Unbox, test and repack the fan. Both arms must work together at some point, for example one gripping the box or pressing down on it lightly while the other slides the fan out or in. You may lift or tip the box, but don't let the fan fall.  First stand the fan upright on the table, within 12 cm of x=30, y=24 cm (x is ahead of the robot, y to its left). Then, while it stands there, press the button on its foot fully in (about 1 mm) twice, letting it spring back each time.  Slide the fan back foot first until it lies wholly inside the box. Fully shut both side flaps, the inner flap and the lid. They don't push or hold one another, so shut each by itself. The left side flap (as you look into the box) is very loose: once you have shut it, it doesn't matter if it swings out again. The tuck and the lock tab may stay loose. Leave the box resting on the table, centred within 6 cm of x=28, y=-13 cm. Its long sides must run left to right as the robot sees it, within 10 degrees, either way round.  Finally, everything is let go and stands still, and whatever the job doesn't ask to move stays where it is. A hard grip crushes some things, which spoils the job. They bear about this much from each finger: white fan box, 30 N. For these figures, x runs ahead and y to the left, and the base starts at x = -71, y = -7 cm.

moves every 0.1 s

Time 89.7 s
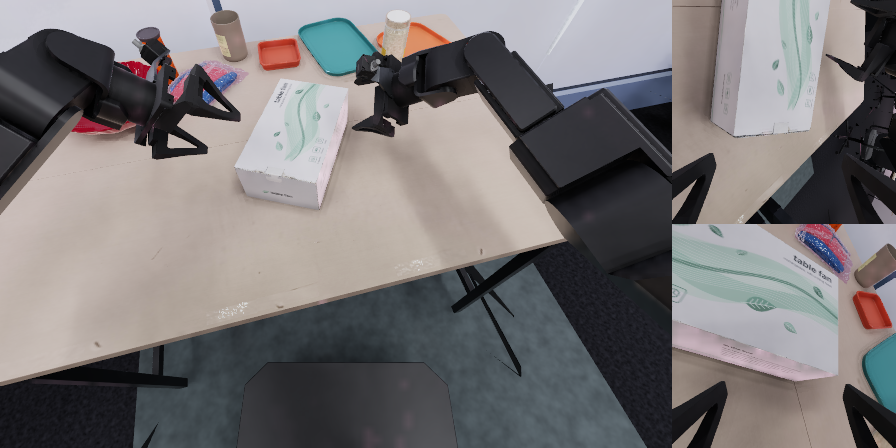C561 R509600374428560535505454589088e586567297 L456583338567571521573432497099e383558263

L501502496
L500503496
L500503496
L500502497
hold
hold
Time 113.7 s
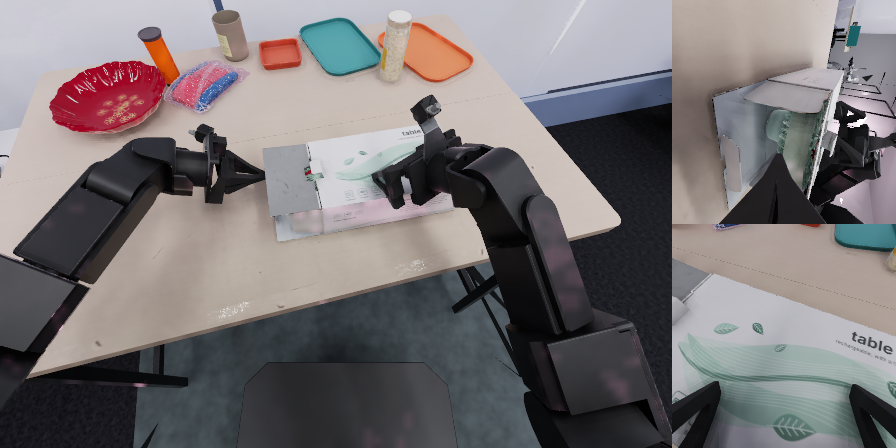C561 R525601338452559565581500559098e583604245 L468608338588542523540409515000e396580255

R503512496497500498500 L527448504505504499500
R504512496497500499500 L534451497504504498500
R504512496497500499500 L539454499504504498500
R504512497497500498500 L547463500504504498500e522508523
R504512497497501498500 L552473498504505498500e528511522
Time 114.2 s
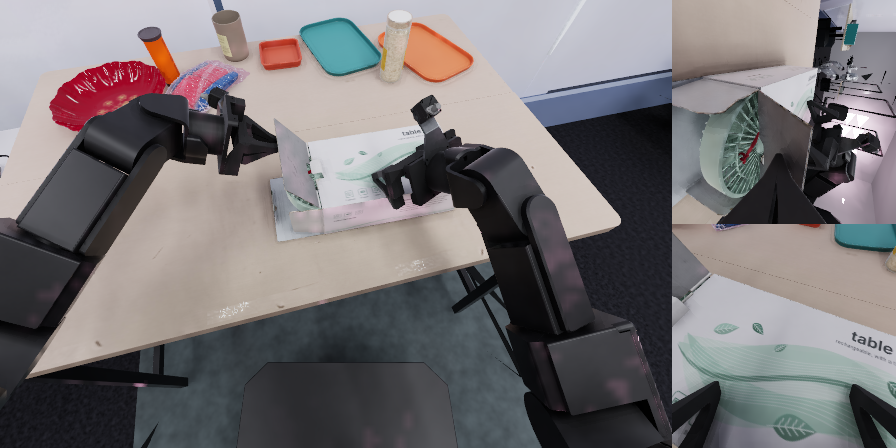C561 R525601338452559565581500559098e583604245 L482591340588543522541410514000e400580262

R504512497497501498500 L540483497503504497500
R503511496497500498500 L508490490503499498500
R503511497497500499500 L482497485503493500500
R503512496497500499500 L476502480502494500500
R504512497497500498500 L475509478500494500500
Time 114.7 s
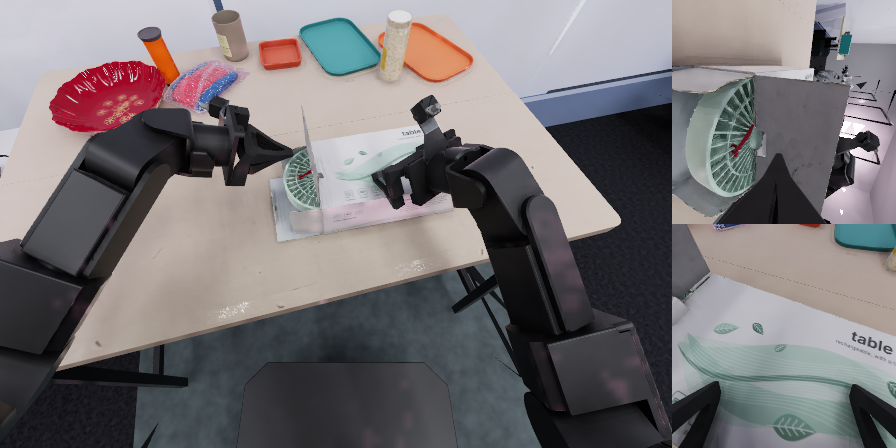C561 R525601338452559565581499559098e583604245 L481591336586541530538409515000e401584257

R504512497497500499500 L478508479501492500500
R504511497497500499500 L482507480501494500500
R504512497497501498500 L489515480501496500500
R504512497497501498500 L495517485502496499500
R503511497497500499500 L497522483500497500500
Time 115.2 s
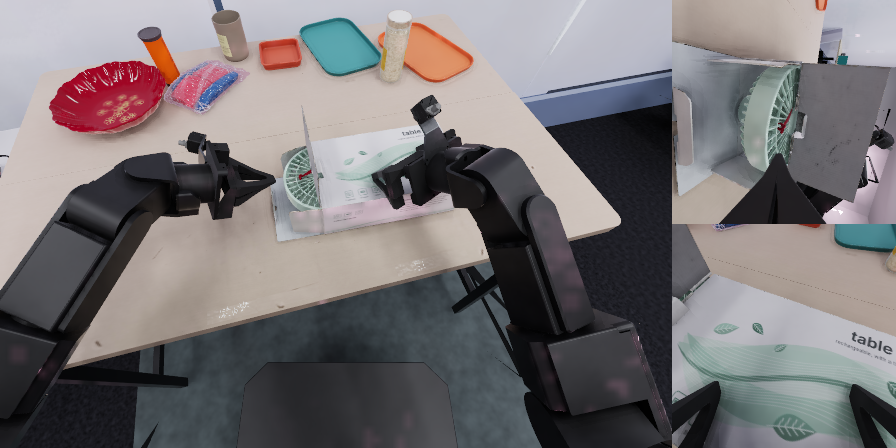C561 R525601338452559565581499559098e583604244 L474600328582541540536409519000e398587242

R504511497497500499500 L499513490
R504512497497500498500 L500507494501499500500
R504512497497501498500 L499508496502498499500e505507490
R504512497497501499500 L500512492e506507487
R503512496497500498500 L502511494499499499500
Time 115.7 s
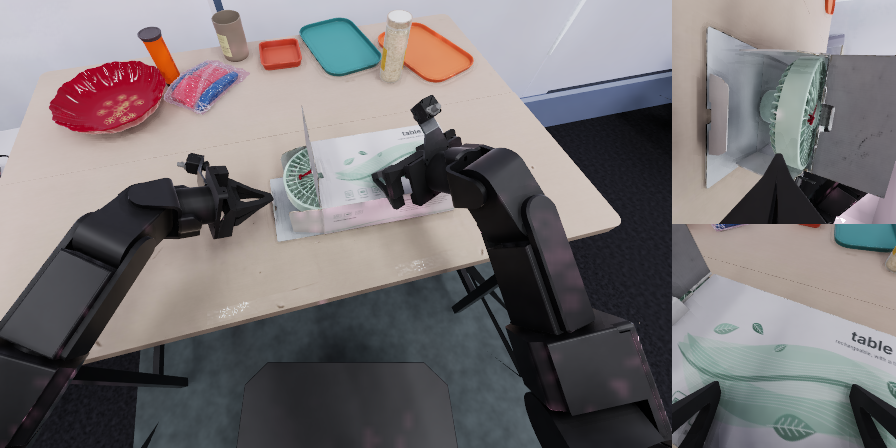C561 R525601338452559565581500559098e583604244 L472606324580541543536409519000e398588236

R504512497497500498500 L504508497
R504511497497500498500 L503507498500499499500
R504512497497500499500 L503508496
R504512497497500499500 L503508496499499499500
R504512497497501498500 L502507497
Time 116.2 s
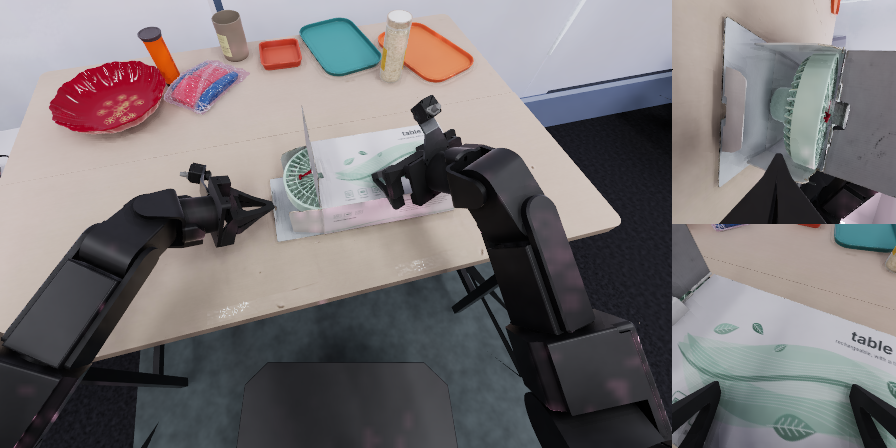C561 R525601338452559565581500559098e583604244 L472609323580541544536409520000e399589233

R504512497497501498500 L503504499
R503512497497500498500 L503502500
R503512497497500498500 L503500500
R504511497497500498500 L504499500
R504512497497500499500 L504499500
R504511497497500499500 L503499500
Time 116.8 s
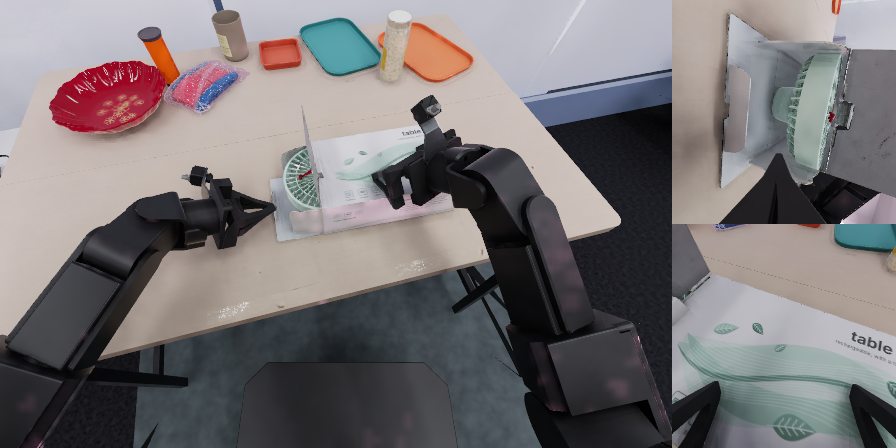C561 R525601338452559565581499559098e583604244 L473610323580541544536409521000e400590233

R504512497497500498500
R504512497497501498500
R504512497497501498500
R503512497497500498500
R503512496497500498500
R503512497497500498500
R503511497497500499500
R504512497497500499500
R504512497497500498500 L511504502501498499500
R504512497496501498500 L521508503501497499500
R504512497497500498500 L528507496501496497500
R503511497497500498500 L526508490500496497500
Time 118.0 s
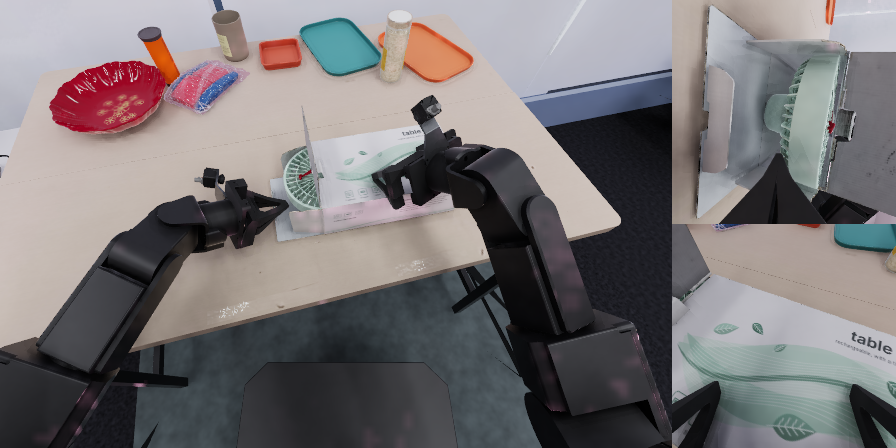C561 R525601338452559565581499559098e583604244 L479612324577538551532408520000e405594231

R503512497497500498500 L520503479502493495500
R503511497497500499500 L517494471505491492500
R504512497497500498500 L515490466506489490514
R503512497497500498500 L516488469508489489508
R503512497497500499500 L513487476509488490525
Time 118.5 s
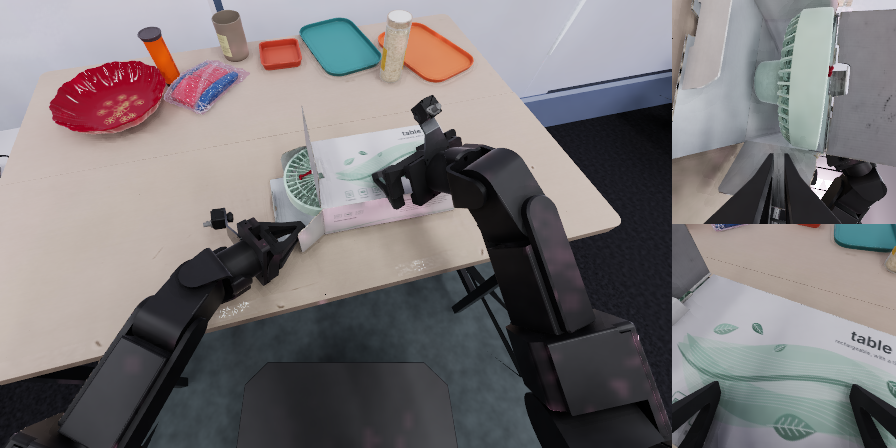C561 R525601338453559565581499559098e583604244 L486610312570522568516402515011e415599213

R503512497497500499500 L509490481508487491518e531507457
R503512497497500498500 L504493494506488493533e530508473
R503512497497500498500 L500496508504488495523
R503512497497500499500 L495498519504489497532
R503512497497500499500 L494501523503489497521
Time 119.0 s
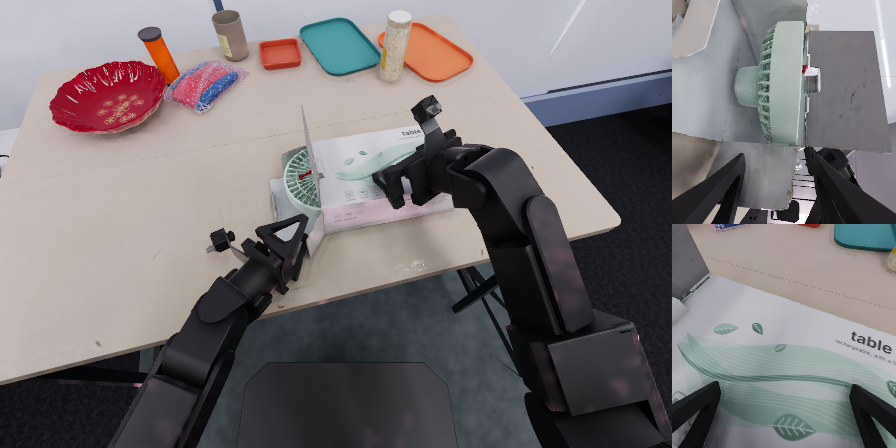C561 R525601338452559565581499559098e583604244 L487608312555508583504400508058e428603203

R503512497497500498500 L495504529502493498514
R503512497497500498500 L497502533503497498500
R503512497497500498500 L495502535503498498500
R503512497497500499500 L496503534
R503511497497500499500 L497504533500500497500
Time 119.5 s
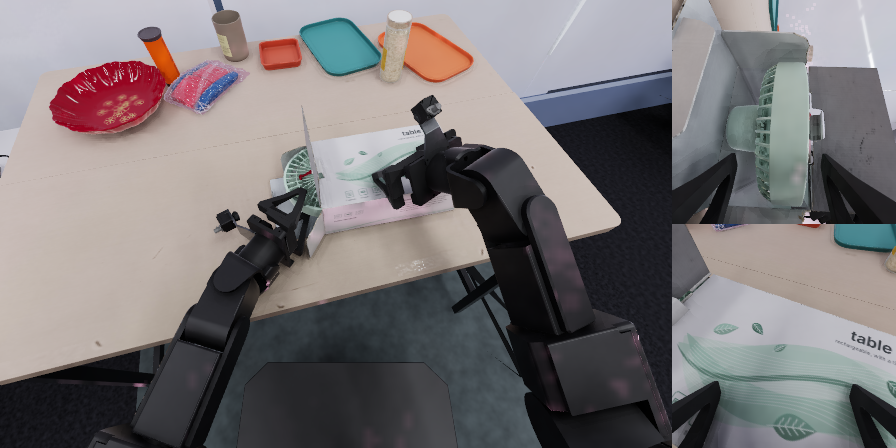C561 R525601338452559565581499559098e583604244 L486608324551504586501400504066e432606211

R503512497497500498500 L496502534501500497500
R503512497497500498500 L497502523501499499460
R503512497497500499500 L498502511500499499460
R503512497497500498500 L498500505500500499466
R503512497496500498500 L497502504499500500481
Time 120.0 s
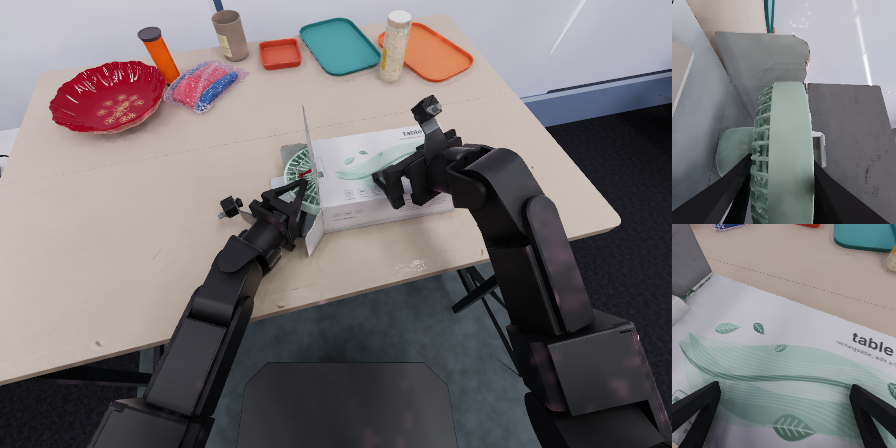C561 R525601339453559565581500559098e583604244 L486608331551501586498400503039e434607218

R503511497497500498500 L497502505500500500481
R503511497497500499500 L497502504500500500481
R503511497497500499500 L497502504
R503511497497500499500 L498502504
R503511497497500499500 L494502499
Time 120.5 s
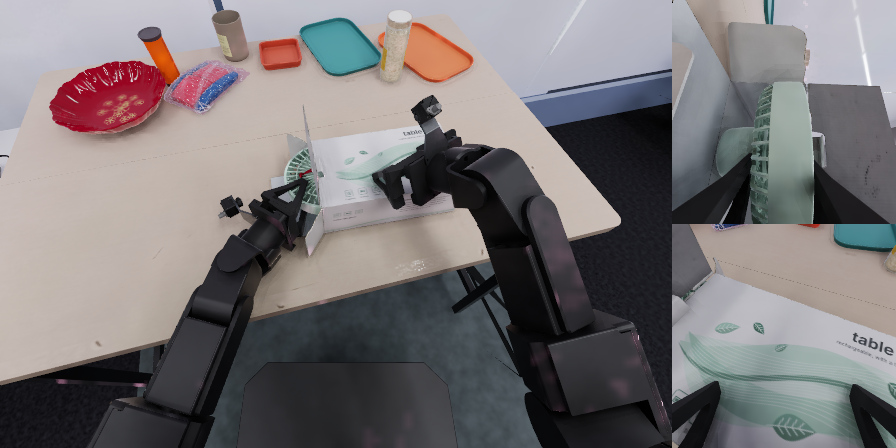C561 R526601338453559565581499559098e584604244 L486608332552501586497400503039e434607218

R503511497497500499500 L489502494
R503511497497500499500 L482502492
R503511497497500499500 L475501492e489496486
R503512497497500498500 L463502489e483493482
R504511497497501498500 L453502487500497502490
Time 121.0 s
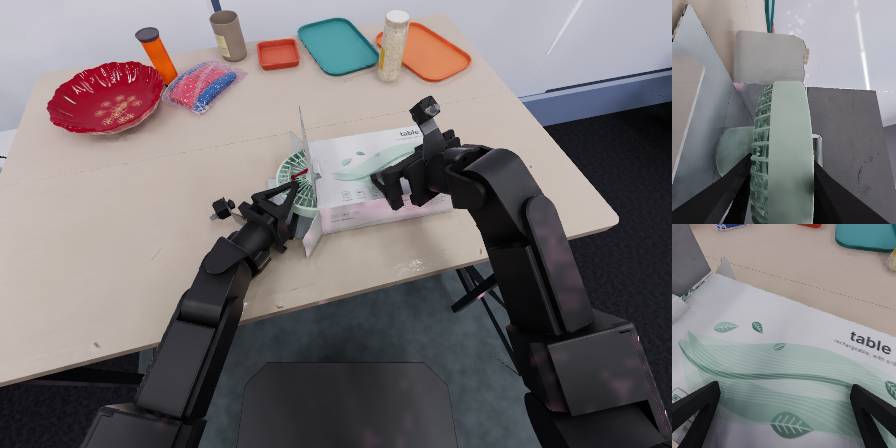C561 R525601338452559565580500560099e583604244 L482608330554500584494400504040e431606216

R505512498497501498500 L458503490500497503490
R507512499497502498500 L454502491500497504490
R508512499497502498500 L451500491500497503490
R507512499497501498500 L463500490500498503490
R507512499497501498500 L468498488500499504490
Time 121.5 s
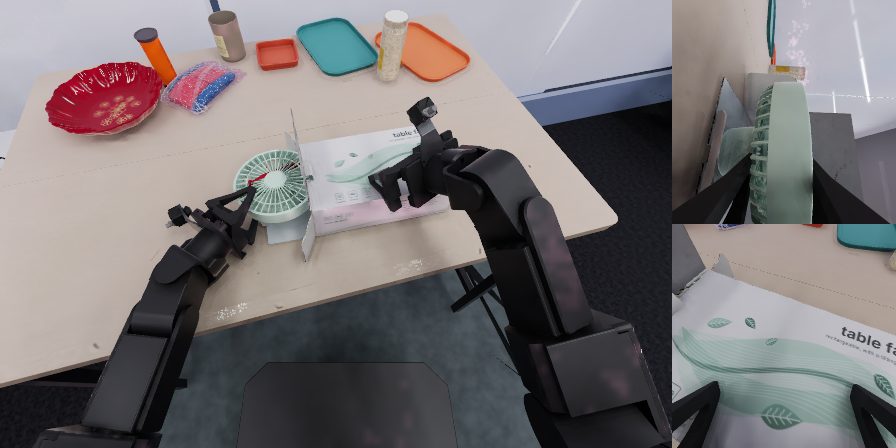C561 R524601338451559565580500560099e583605244 L464608327551501586496400503040e422603210

R507512499497502498500 L470495487499501504490
R507512499497502498500 L466493487499500505490
R507512499497501498500 L477495491500499505490
R507512499497501498500 L483494492501500504490
R507512499497501499500 L487492492500501503490
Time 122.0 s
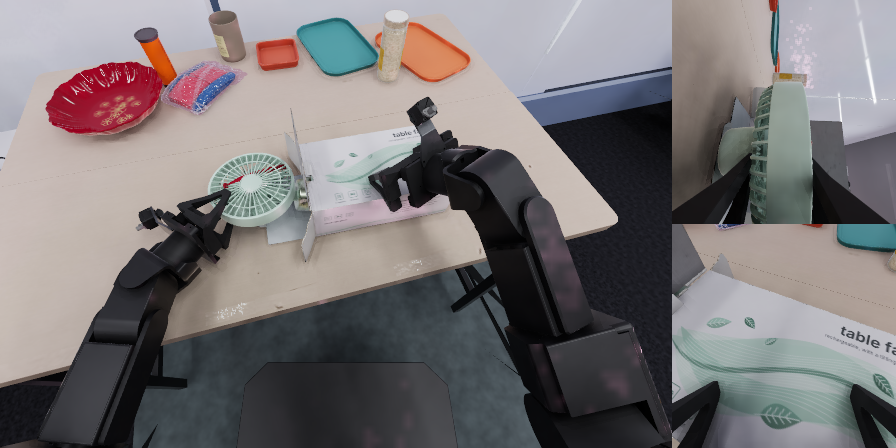C561 R524601338451559565580499560099e583605244 L454607325550505586500400506039e416599207

R507512499497502499500 L483490491500501504490
R507512499496502498500 L485489492501501504490
R507512499496501498500 L490489493502501503490e494495492
R507511499497501498500 L493489493502501503490e496496493
R506512499497501499500 L494488494502501502490
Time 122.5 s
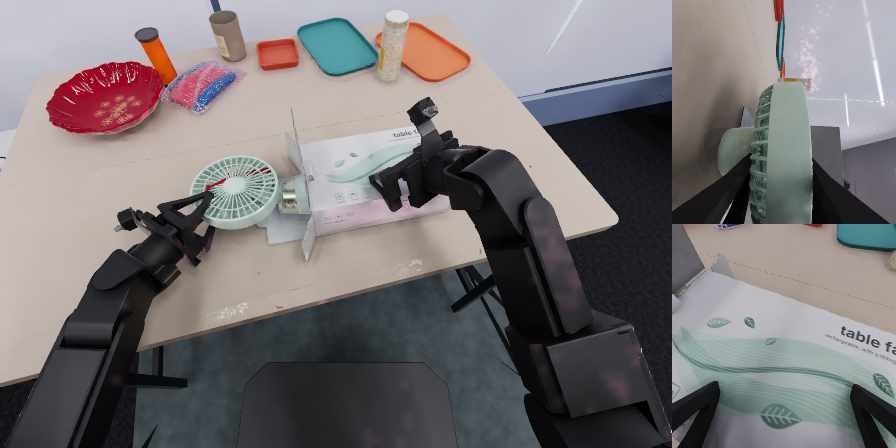C561 R524601338452559565580500560099e583605244 L448607323549509587503400508039e413597205

R506512499497501499500 L496488494503502502490
R507512499497501498500 L494487494503502503490
R507512499497501498500 L495488494502501503490
R506512499497501499500 L497489495502501502490
R507511500497501499500 L501489496503502501490
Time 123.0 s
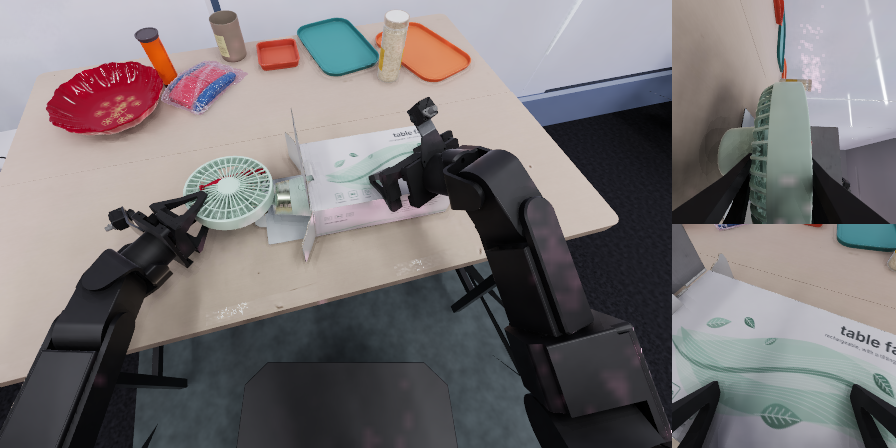C561 R524601338452559565580500560099e583605244 L445606323549510586505400508039e412596204

R507512499497501498500 L501490496503502501490
R507512499497501498500 L501490496503501501490
R507512499497501498500 L501491496
R507512499497501498500 L501493497
R507512499497501498500 L501496498
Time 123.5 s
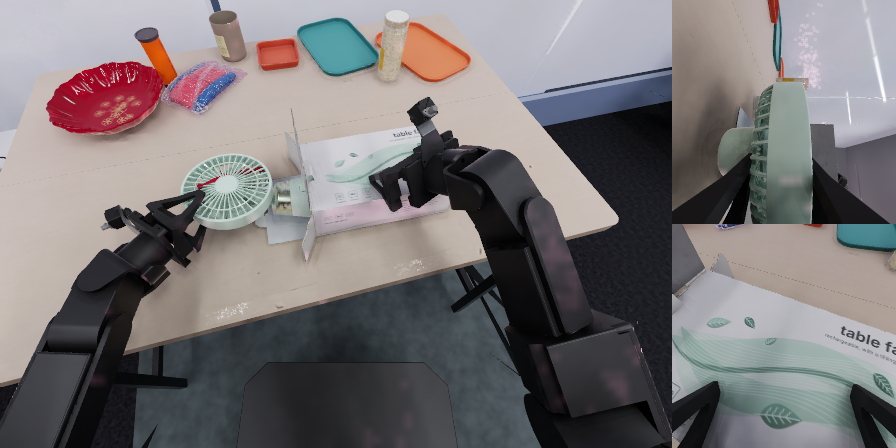C561 R524601338452559565580500560099e583605244 L445604322550508586506400506039e411595204

R507512499497501499500 L501498499
R507512500497501499500
R507512499497501498500
R506512499497501498500
R506512499497501498500
R507512500497501498500
R507511500497501498500 L486496495502498504490
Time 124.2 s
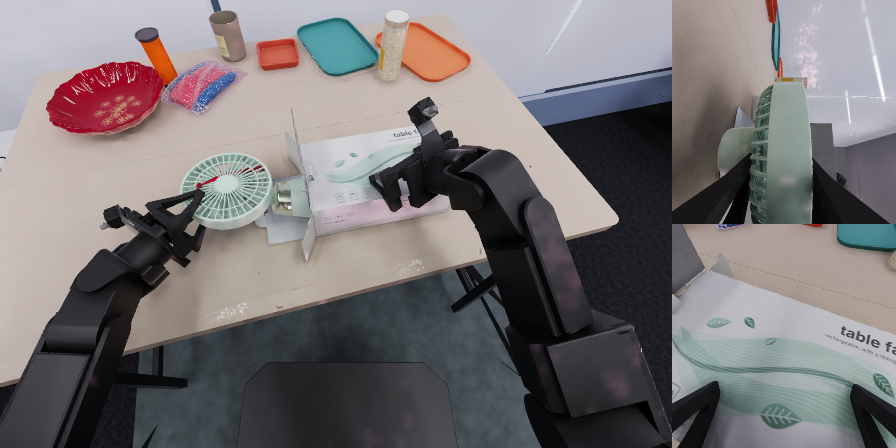C561 R524601338452559565580500560099e583605244 L445603321550508586506400505039e410594203

R507512500497501498500 L473491491503496508490
R507511500497501498500 L469491491503495509490
R507512500497501498500 L470486495504497512490
R507511500497501499500 L471481497504499514490
R507511500497501499500 L477484499503500512490
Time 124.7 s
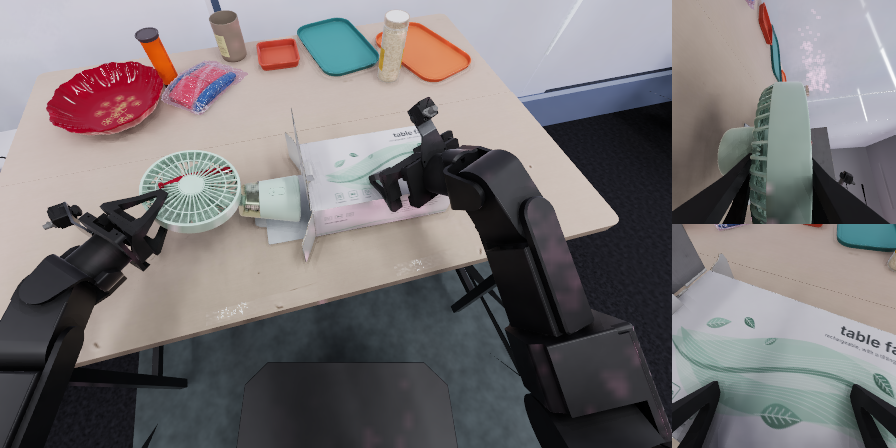C561 R524601338452559565580500560099e583605244 L432597318545511589523403500039e403588199

R506512500497501498500 L484482504501504512490
R506512499497501498500 L491480508499508514490
R506511500497501498500 L489472512501511518490
R507511500497501498500 L488466516503511518490
R507511500497502498500 L491468514503510517490
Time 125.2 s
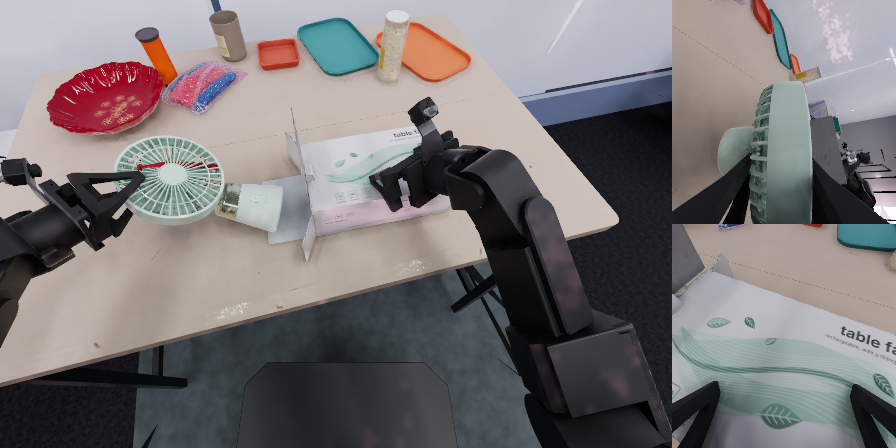C561 R524601338452559565580500560099e583604245 L428588320555525580546411497039e389576205

R507511500497502498500 L494471511504509517490e478480521
R505500503497501498500 L500475507505510517490e483483518
R504488506497501499500 L504476505505510516490
R503477510 L507477503506510516490
R500467513 L510479502506510516490
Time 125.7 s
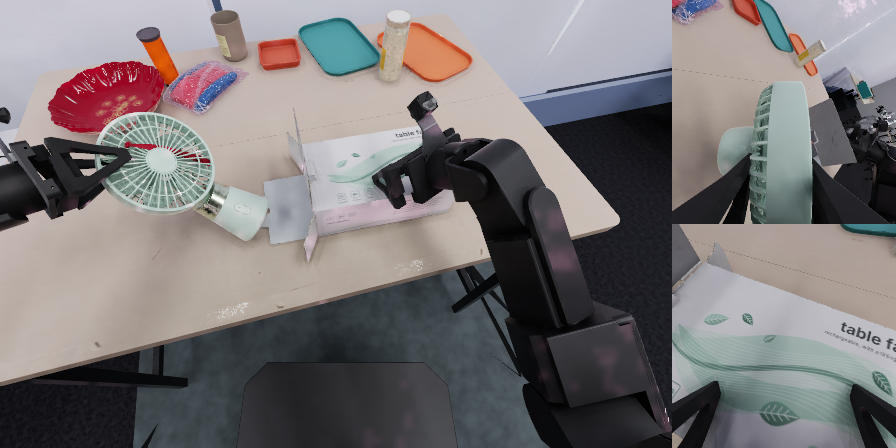C561 R526600338455566560580501560099e583604246 L429577321559537571567428481039e379566212

R493468498505500503487 L510484501505509513490
R485471482509499505487 L508487501504508512490
R480477467509498506493 L506489502503507511490
R485482476506498505500 L504492503503504507490
R484479478507498505486 L504493502504504507490
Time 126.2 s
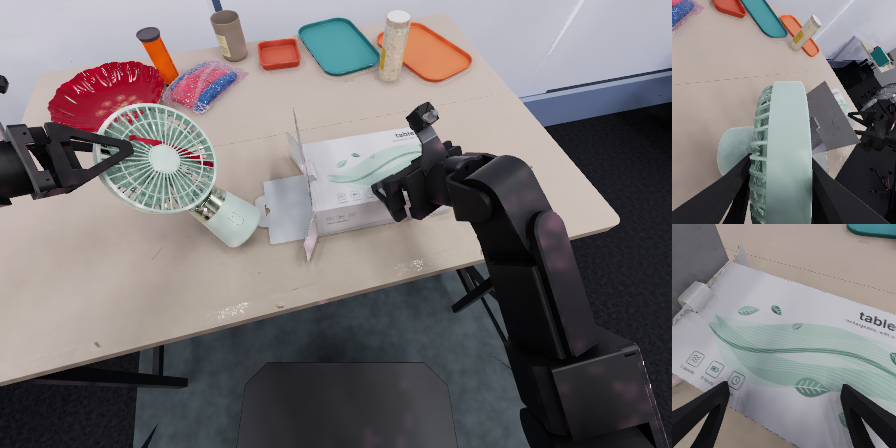C561 R523598329453563561580501560084e581606241 L432573320561544566575441470039e375559216

R482477475509498506486 L505494501505505508490
R477479464509497507493e493506471 L506492500505506510490
R483482475506497505500e496503483 L503494502503504507490
R485479478507497504486 L503495502504504507490
R485477475509498505486 L504495501506505509490
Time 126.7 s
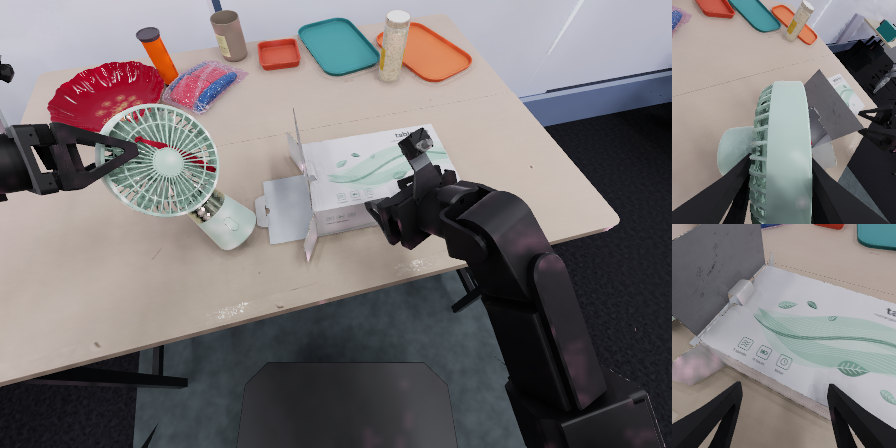C561 R517596317449557565579500562060e580607230 L435571318561549563579454459039e373555218

R480479463508498506492 L505495500506506510490
R484481475506498505500 L503495501504503506490
R484478478507498506486 L502496501505503506490
R485477476509498506486 L503497500507505508490
R480480463507497507492 L504498499506505509490
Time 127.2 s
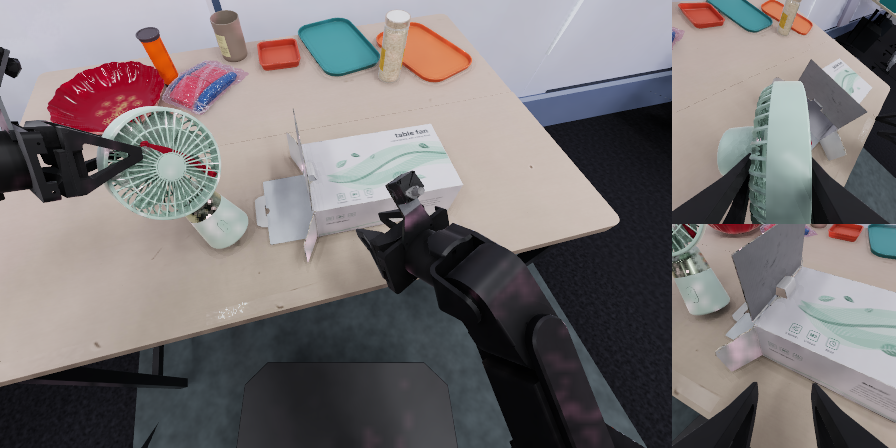C561 R511595303446552566577500564040e578607216 L438569316560551561580469448039e372552219

R486482476505498505500 L503499500504503506490
R481480483506497506487 L504498500504504506490
R474480485508496506487 L504498500506505508490
R467483476507495508493 L504498500507505510490e499498504
R464487482506494507492 L504497500507505510490
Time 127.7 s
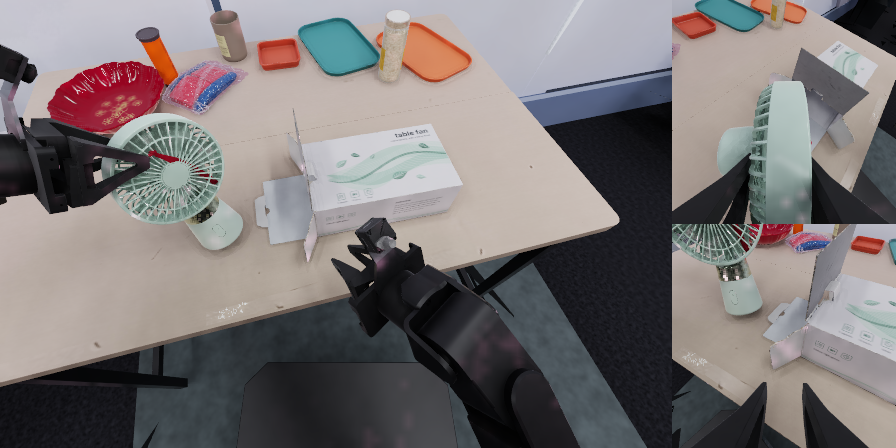C561 R500595292439546565573500569025e573607206 L440570314558555560578485439039e371549220

R462490491505493506492 L506496499507506509490
R460491499505493506495 L506495499508506509490
R474493503504496504500 L503495501506503505490
R474492505505496504492 L503494502506503505490
R469492505505495505492 L504494500507505508490
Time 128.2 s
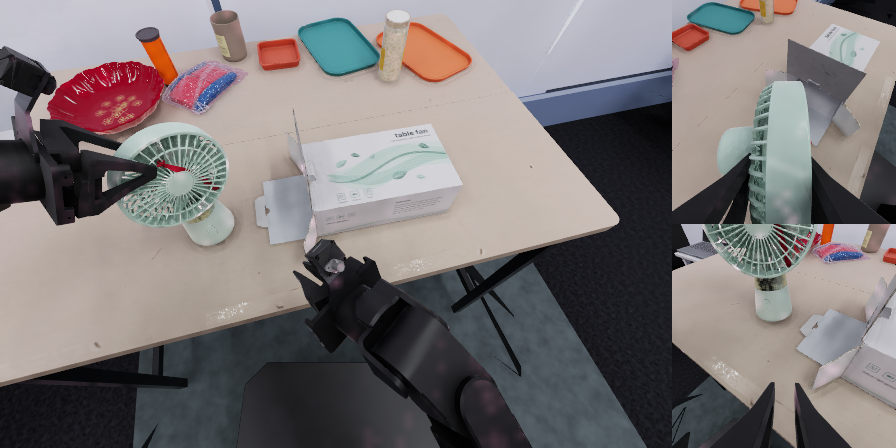C561 R486597288431541560566501575012e567608206 L443570312556558559573500431039e370548221

R459494504505493506500 L506493500508506509490
R474492506504496504500e493505523 L504493502506504505490
R475495507504496503500e495505526 L502496504504501501490
R469495507506494504500 L499500505
R462501507505493504500 L499502505
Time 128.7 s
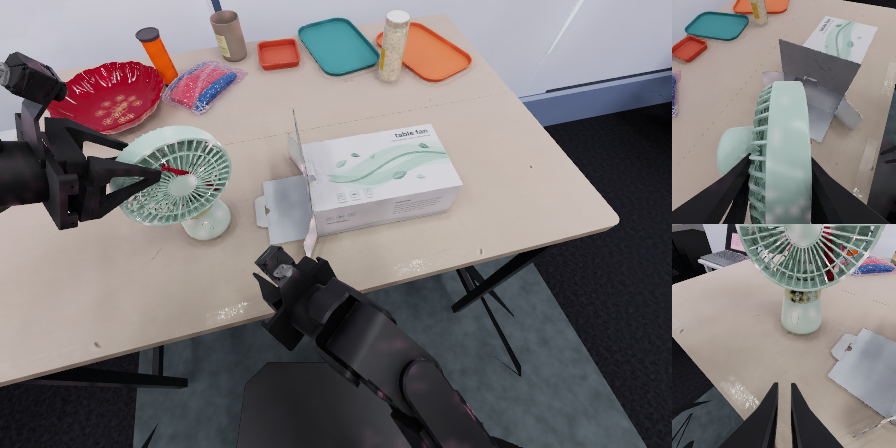C561 R471600288424536554558501581009e563610214 L444570311556558559568508428039e370547221

R464504515504495505491 L499505504
R469506523505497506491 L499507504
R475509525505499505500e494502537 L498507504
R483504518503499503500e500501532 L498506504
R487501515504498502500 L497505505
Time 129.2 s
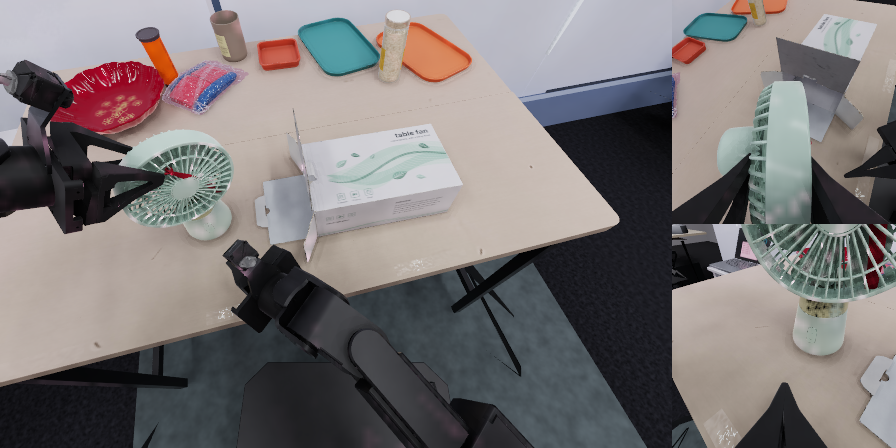C561 R459607294420530552555501584000e558611225 L445571311556558559568510427039e370547221

R492500518504500503500 L497504506
R492502518503500503500 L497504506
R493497518503500503500e500499523 L497503505
R494493517503501503500e501499523 L497502505
R493490514505500503500 L497502505
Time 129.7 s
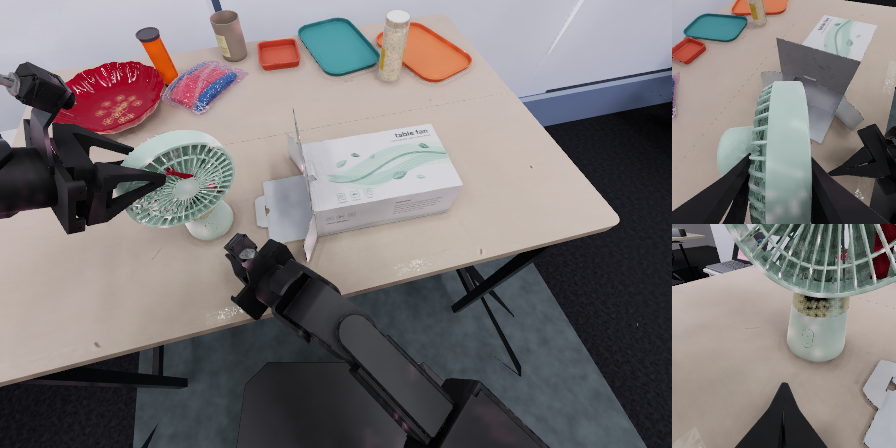C561 R456611299420528553555501583000e558610231 L445571311556557560568509427039e370548221

R496494511504500503500 L498501504
R496496510503500502500 L499502502
R496493512503500502500 L499501502
R495490513503500503500e502498521
R496488511503500504500e502498519
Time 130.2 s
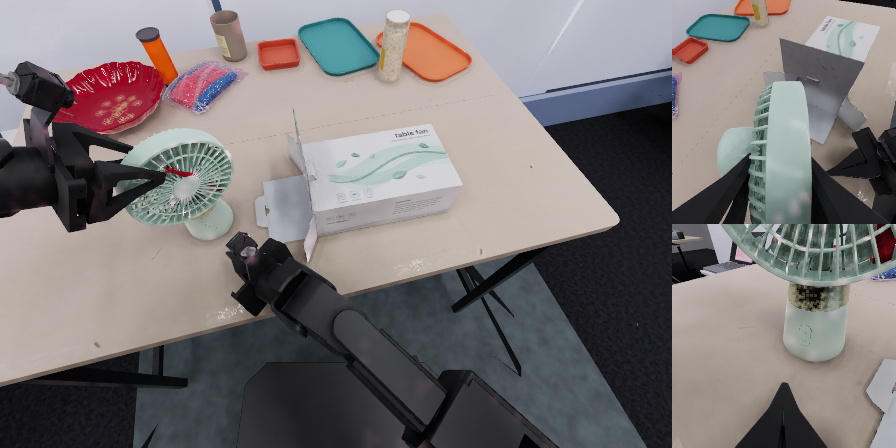C561 R455614302420527553555502583000e558610234 L444571312556557560569509428039e370548221

R497487508505499502500
R499489506503500502500
R499488506503500502500
R499488506503500502500
R499488506503500502500
R499489505502500502500
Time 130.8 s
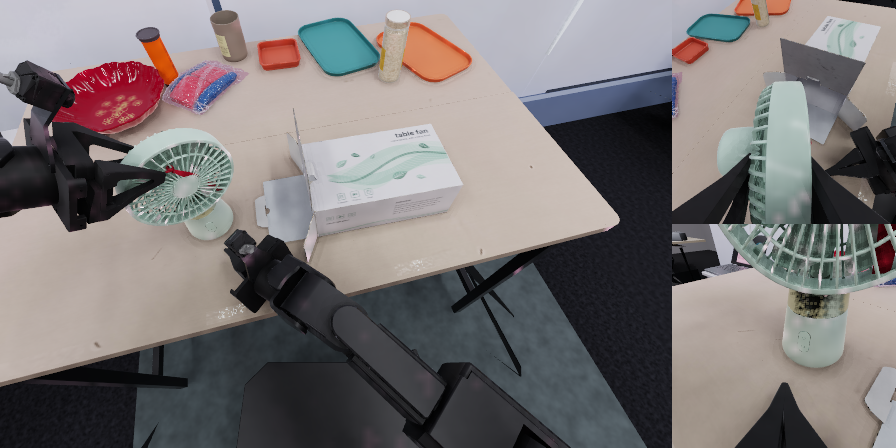C561 R454613303419525553555500584000e559610236 L444571312556557560569509428039e370548221

R499491504
R499494502
R500495501
R499495501
R500496501
R500497501
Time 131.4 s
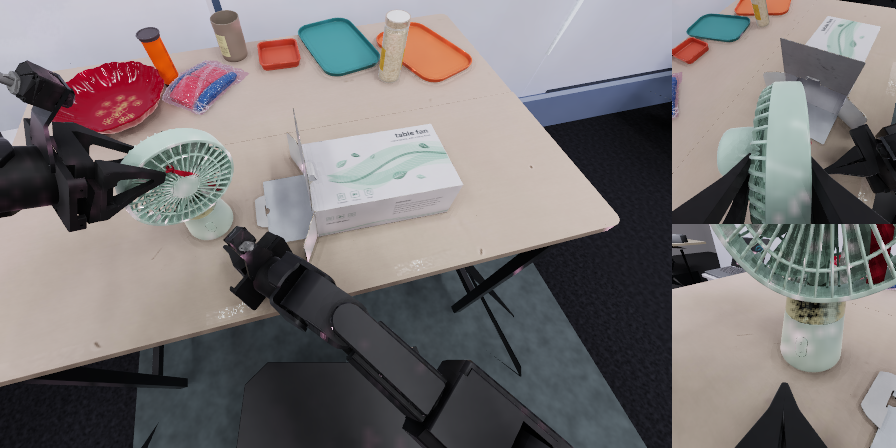C561 R454612303419524553555500584000e559610237 L444571312556557560569509428039e370548221

hold
hold
hold
hold
R494503506 L499501502499500501490
R490504511 L498501504
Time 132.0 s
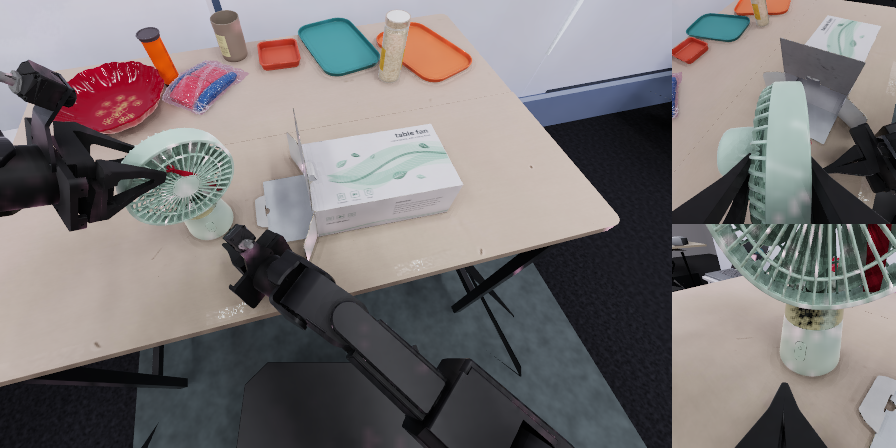C561 R453610304419523554555500584000e558610238 L445571312555557560569510428039e370549222

R487507513 L497501506
R492511507 L496501504
R494513504498501498500 L497501503
R494512505e500498514 L498501503499500501490
R492510506e499497517 L497501503
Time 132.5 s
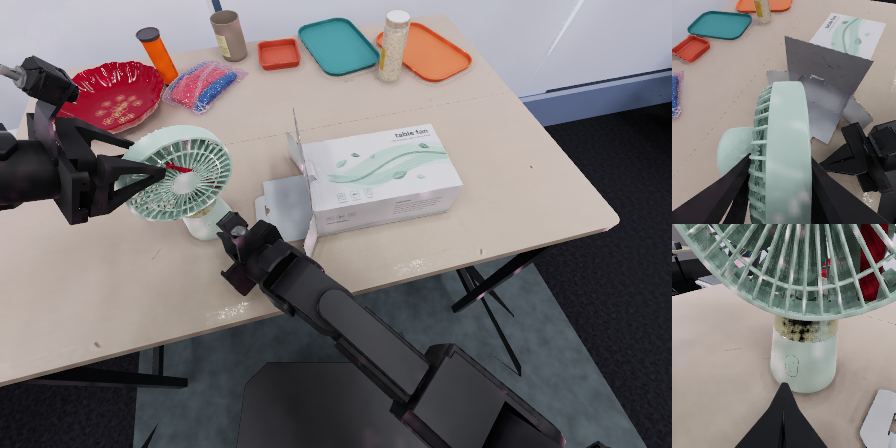C561 R451611309420522556557502582000e555609242 L444572314555558560569510428039e370549223

R492509504501499498500 L498500503
R497515503 L497500503
R495516502498500497500 L497500504
R494512502e499497512 L498500503499500500490
R495507502e500498511 L498500502499499500535
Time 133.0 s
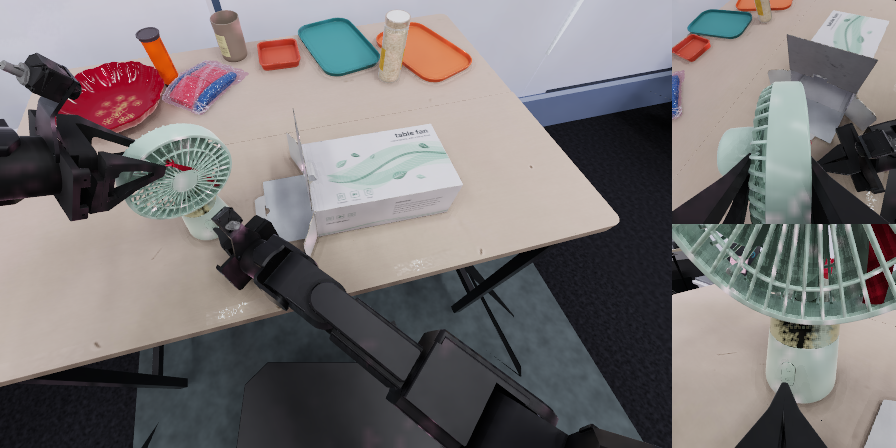C561 R448611312420522556557501582000e554608247 L443572315554559560568510428042e370549224

R496507498 L498500501499499500535
R500512497 L499500500499500500528
R500512497 L499499500500500499509
R500512497
R500511497 L498501500
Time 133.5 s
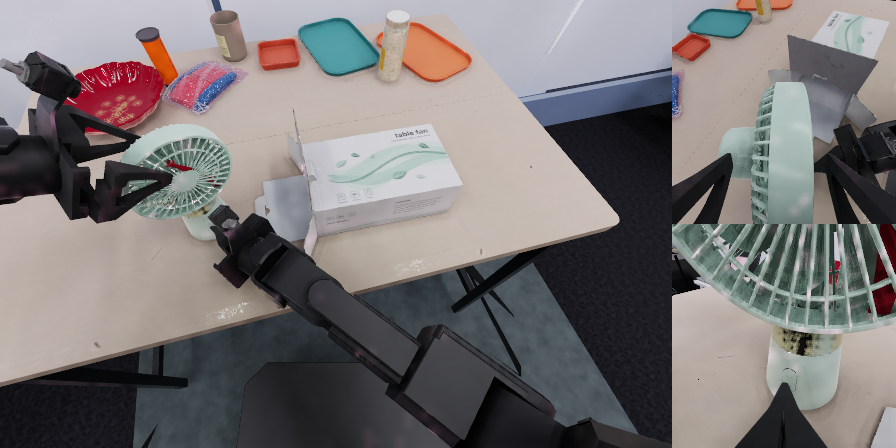C561 R447611312420522555557500582000e554607249 L443572315554559560569510428073e370549225

R500509497
R500505498
R501504499
R501503499
R501502499
